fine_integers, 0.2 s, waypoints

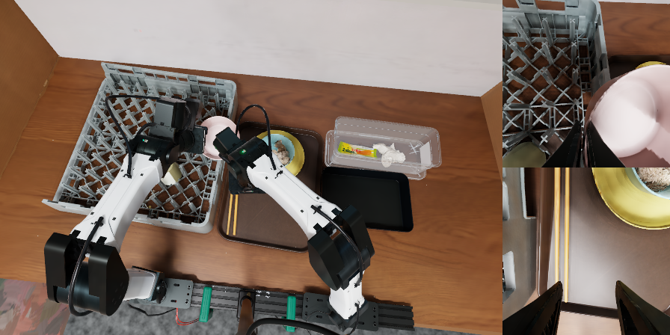R 294 27 114, 6 1 -100, 13 -99 0, 47. L 409 176 183, 60 -18 -78, -13 -98 13, 4. Camera 41 7 899, 37 2 -93, 10 -100 2
29354,2699,11358,-31268,-2090,-1017,4748,40883,17637,18294,28136,-1209,9583,424

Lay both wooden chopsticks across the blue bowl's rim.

29446,5441,8904,-31008,-551,-897,4832,42908,22750,18865,28468,-2635,5325,0
